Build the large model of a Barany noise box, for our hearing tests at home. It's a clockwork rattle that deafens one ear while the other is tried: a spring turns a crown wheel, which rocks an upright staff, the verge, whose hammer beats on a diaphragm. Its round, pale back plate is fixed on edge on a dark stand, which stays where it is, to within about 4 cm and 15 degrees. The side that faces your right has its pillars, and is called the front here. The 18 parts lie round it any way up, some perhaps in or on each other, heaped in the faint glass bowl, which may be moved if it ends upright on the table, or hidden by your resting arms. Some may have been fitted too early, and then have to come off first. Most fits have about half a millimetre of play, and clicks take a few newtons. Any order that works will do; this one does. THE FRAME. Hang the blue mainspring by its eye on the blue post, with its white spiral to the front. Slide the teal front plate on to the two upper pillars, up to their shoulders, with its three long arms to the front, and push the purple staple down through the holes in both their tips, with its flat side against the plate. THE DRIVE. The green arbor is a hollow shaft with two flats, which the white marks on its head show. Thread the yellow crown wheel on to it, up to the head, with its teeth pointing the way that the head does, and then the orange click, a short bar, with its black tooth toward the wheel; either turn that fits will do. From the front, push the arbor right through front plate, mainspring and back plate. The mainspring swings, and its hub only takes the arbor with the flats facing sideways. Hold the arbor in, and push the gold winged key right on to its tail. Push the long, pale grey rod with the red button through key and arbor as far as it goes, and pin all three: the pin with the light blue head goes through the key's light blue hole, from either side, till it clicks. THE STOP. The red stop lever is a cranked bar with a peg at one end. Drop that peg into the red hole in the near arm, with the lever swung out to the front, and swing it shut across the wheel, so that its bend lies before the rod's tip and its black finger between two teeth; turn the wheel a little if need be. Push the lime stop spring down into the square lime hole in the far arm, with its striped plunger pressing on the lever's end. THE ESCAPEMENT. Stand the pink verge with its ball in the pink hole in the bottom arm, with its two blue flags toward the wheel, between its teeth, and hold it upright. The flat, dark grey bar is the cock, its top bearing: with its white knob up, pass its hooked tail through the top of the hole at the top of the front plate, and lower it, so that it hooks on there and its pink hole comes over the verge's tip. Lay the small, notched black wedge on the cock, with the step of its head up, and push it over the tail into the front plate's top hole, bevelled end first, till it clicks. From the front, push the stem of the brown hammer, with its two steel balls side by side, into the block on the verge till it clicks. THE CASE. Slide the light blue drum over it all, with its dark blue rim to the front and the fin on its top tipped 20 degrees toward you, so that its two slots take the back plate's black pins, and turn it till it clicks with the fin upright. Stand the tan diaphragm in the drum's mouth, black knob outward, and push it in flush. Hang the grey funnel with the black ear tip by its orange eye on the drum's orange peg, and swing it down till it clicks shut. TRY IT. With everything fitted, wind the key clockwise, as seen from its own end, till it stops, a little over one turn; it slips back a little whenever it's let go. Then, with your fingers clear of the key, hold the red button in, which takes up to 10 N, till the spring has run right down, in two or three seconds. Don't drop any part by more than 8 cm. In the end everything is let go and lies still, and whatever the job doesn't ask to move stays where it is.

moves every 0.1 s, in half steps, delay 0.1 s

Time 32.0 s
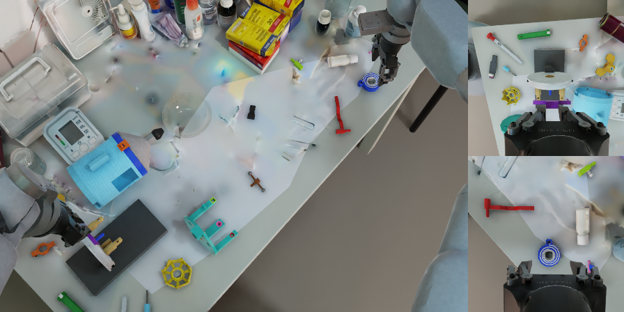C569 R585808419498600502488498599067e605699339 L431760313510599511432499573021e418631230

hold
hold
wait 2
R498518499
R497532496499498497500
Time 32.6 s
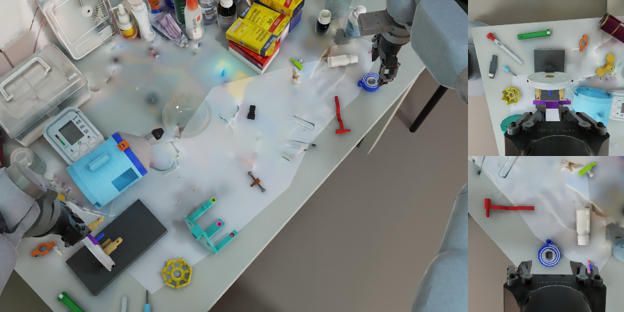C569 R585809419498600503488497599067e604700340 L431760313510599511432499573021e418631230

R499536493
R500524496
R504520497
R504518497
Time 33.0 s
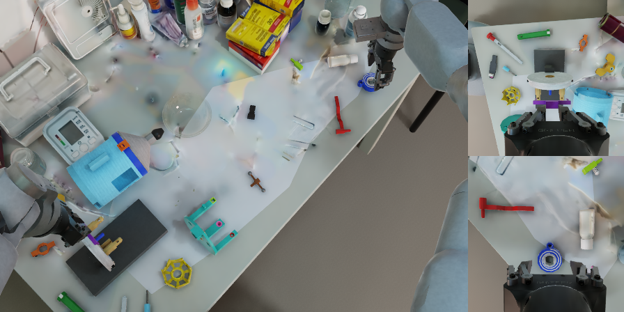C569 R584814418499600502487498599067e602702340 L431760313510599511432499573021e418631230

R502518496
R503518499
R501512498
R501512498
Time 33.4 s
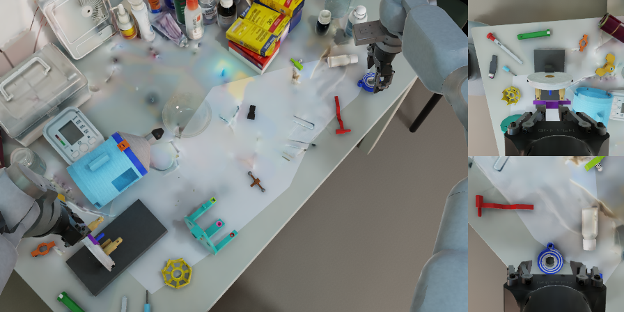C569 R584817418500600502487498599067e601704340 L431760313510599511432499573021e418631230

R500514500
R501512498
R501506498500500500460
R500502500500500500460
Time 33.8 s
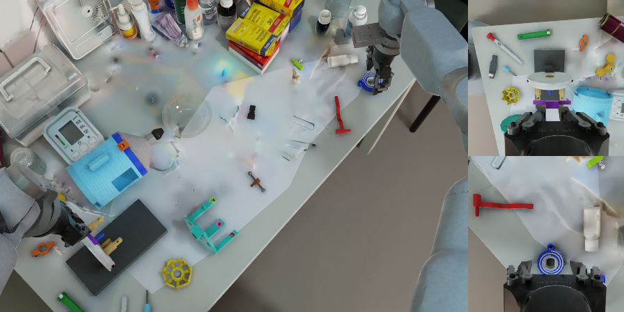C569 R585819418500600502487498599057e600705341 L431760313510599511432499573021e418631230

R500500500500500500460
R501500498500500500460
R501500498500500500460
R501500498500500500460
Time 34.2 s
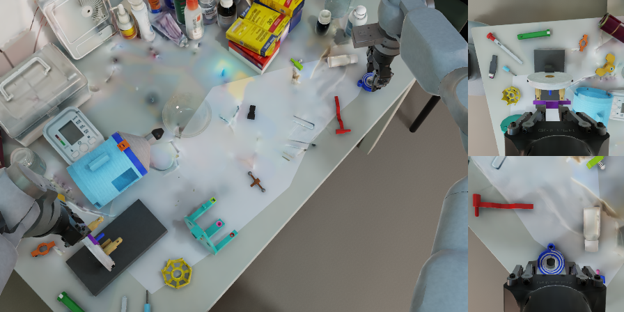C569 R584819418499600502486498599046e600705341 L431760313510599511432499573021e418631230

hold
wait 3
R500492500
R500486500
R499470502
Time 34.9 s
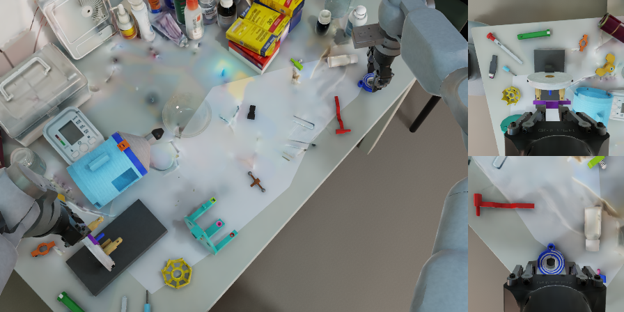C569 R585818418500600502487498599046e601704340 L431760313510599511432499573021e418631230

R499462502
R479446492492490516490
R462438478484482532490
R442440468482482536490
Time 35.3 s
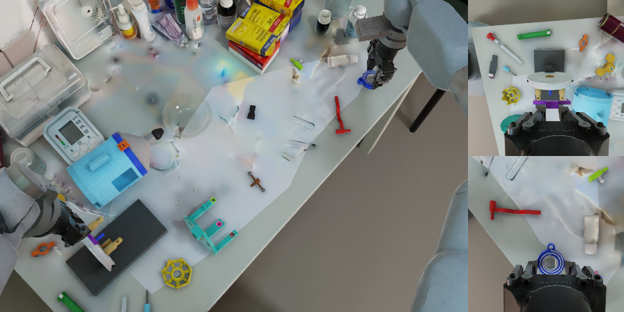C569 R580808415488599495479503598046e603701340 L431760313510599511432499573021e418631230

R426452456484484532490
R407464444485484530490
R403470439486484527490
R404476437487486525490
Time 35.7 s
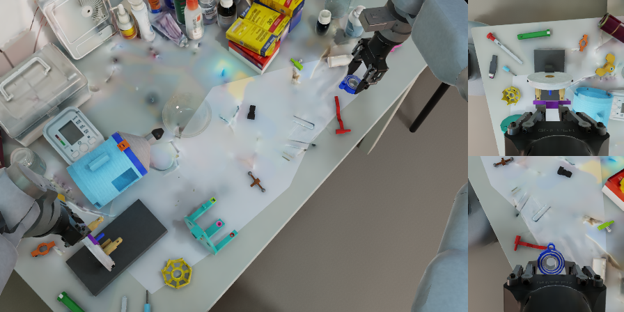C569 R564800405469593482468508594046e605700339 L431760313510599511432499573021e418631230

R403478435486486522490
R406480434487486520490
R403482435489488521490
R404484433488490519490
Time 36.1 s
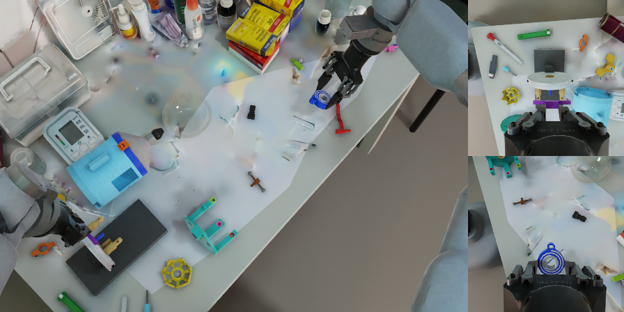C569 R545796392457585471459510590046e606701339 L431760313510599511432499573021e418631230

R406486434488490519490
R401486434488490519490
R400488431488490519490
R400488431490490520490
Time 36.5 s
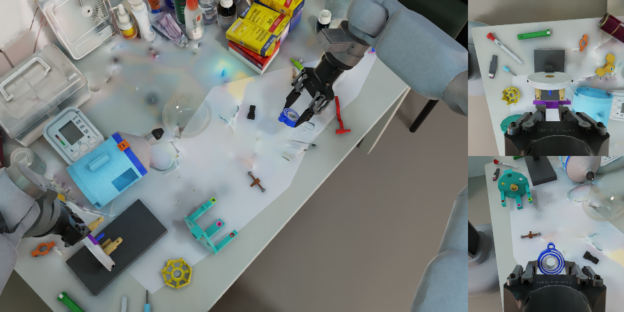C569 R526793379448576461452512587046e605703339 L431760313510599511432499573021e418631230

R402488432490490520490
R403490430488492519490
R402490432488492519490
R405492431488492519490
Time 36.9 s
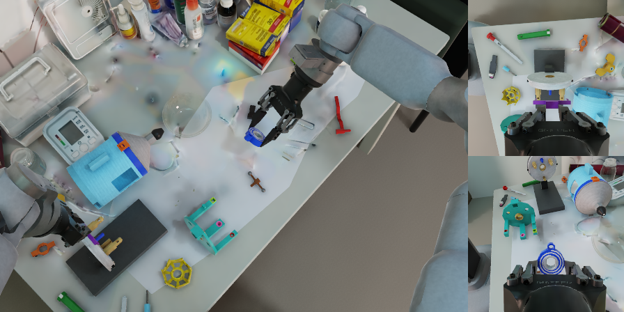C569 R507791366441566453446511584046e601707339 L431760313510599511432499573021e418631230

R402490432490492520490
R403492430490492520490
R401492429488492519490
R404492429487492520490
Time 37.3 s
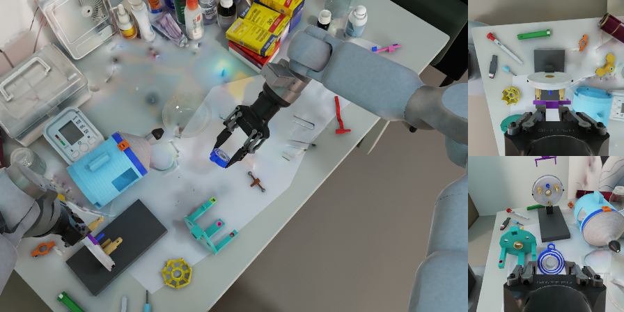C569 R487789353435553446441510580046e594713340 L431760313510599511432499573021e418631230

R405492431487492520490
R406496434487494520490
R404496433486494522490
R405496431485494524490
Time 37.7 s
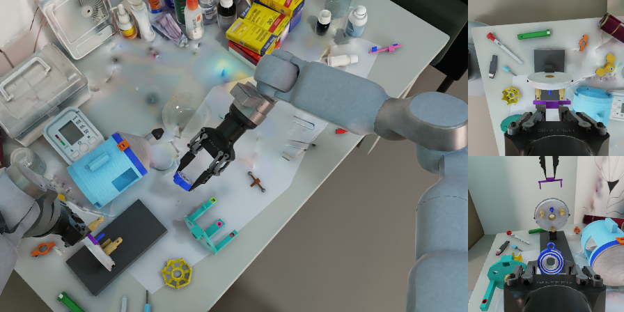C569 R471788342431540439436508577046e584720340 L431760313510599511432499573021e418631230

R406498434485496526490
R406500434483496529490e426570469
R407502432482496531490e415576459
R416504437479500532490
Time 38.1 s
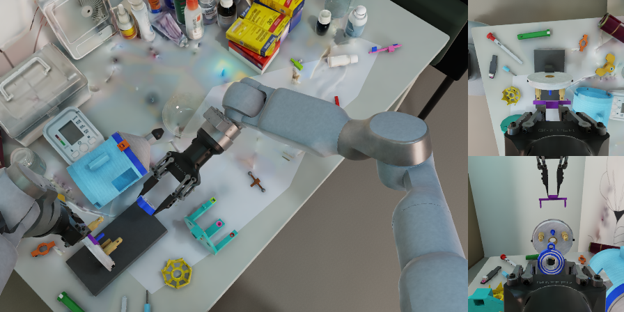C569 R449787326428516433432502573046e568733335 L431760313510599511432499573021e418631230

R428508443479500532490
R448516458487500516490
R458518467
R480504487
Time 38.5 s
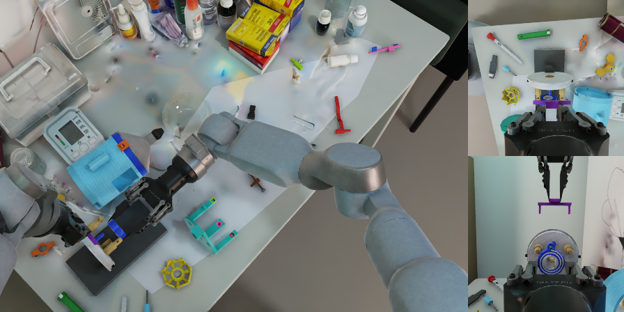C569 R438789317427499432432500573046e555742327 L431760313510599511432499573021e418631230

R495502493
hold
hold
R496504495
R492506494
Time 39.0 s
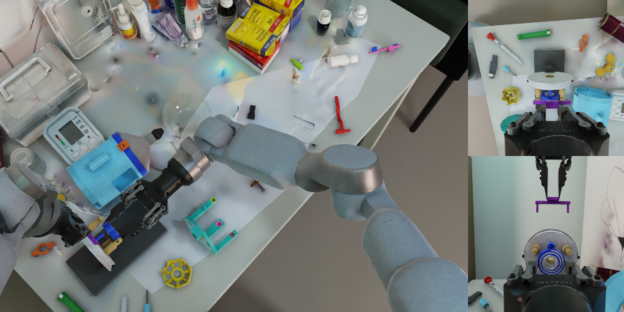C569 R437789316427499432432500573046e554743327 L431760313510599511432499573021e418631230

R492504494501500498490
R494502495
R495500493
R494500495
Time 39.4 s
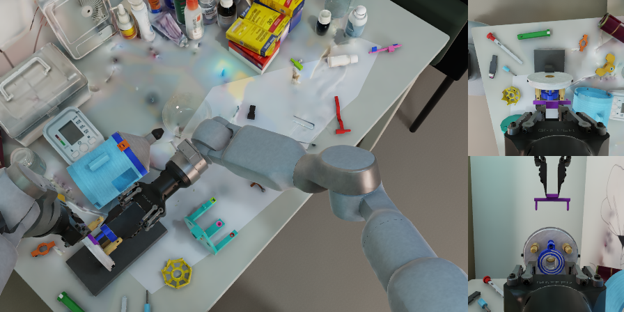C569 R436790315426500432432500574046e553743327 L431760313510599511432499573021e418631230

R495498493
R495498493
R496500494
R497502496
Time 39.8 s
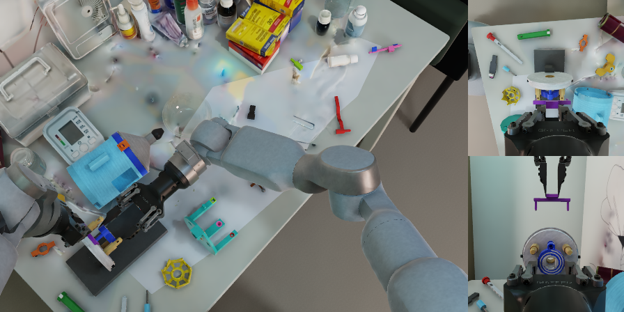C569 R435790314426500432432500574046e553743326 L431760313510599511432499573021e418631230

hold
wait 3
R496500495
R491500491
R493500492
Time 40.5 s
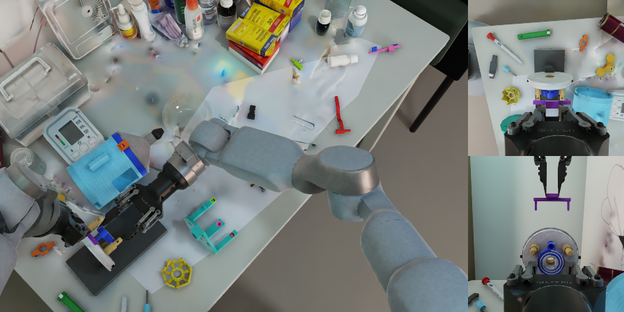C569 R434790314427500432432500573046e552743326 L431760313510599511432499573021e418631230

R491500491
R489500490
R491500491
R497500496
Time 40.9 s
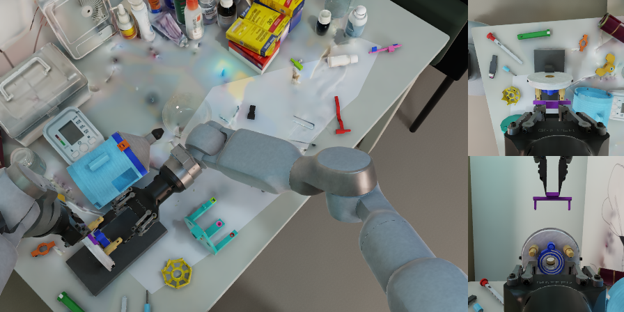C569 R432790312427500432432500573046e551743326 L431760313510599511432499573021e418631230

hold
hold
hold
R500500500500498500515
R500500500500498500515
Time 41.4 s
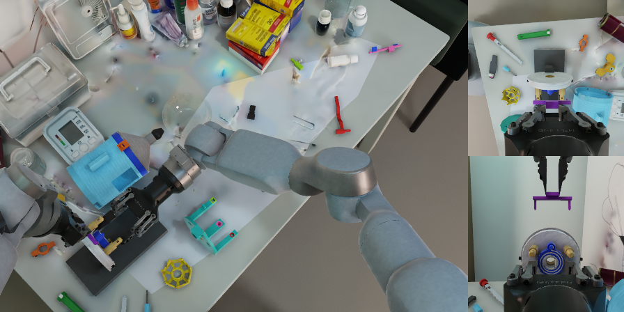C569 R432790312427500432432500573046e551743326 L431760313510599511432499573021e418631230

R500500500500500500513
R500498500500500500505
hold
hold
